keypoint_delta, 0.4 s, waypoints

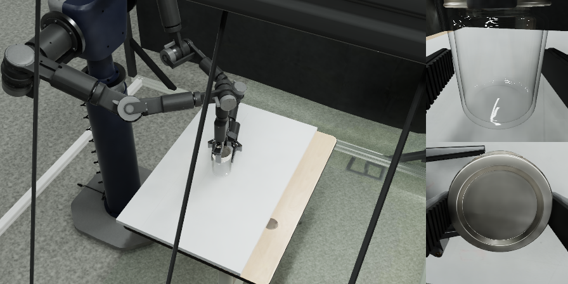R 32 1495 1424, -1 100 0, -28 0 -96, 71. L 36 1536 1435, -17 8 -98, -99 1 17, 71. Camera 1587, 0 71 71, 100 0 0

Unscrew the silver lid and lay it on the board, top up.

R500492500476500460526499535 L500500500540500493460500507
